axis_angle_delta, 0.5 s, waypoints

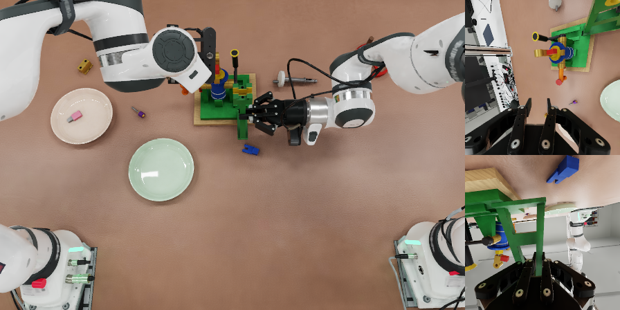R 360 -10 156, -1 100 2, -100 -1 10, 16. L 483 172 261, 55 17 -82, -84 6 -54, 39. Camera -66 13 1039, 33 1 -94, -2 -100 -2

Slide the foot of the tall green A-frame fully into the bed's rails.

right position: 0.4 0.4 -0.2; rotation: 0.80 -0.55 -0.25 0.9; gripper: 0.0
left position: 0.0 0.0 0.0; rotation: -0.05 -1.00 0.08 0.1; gripper: 3.9
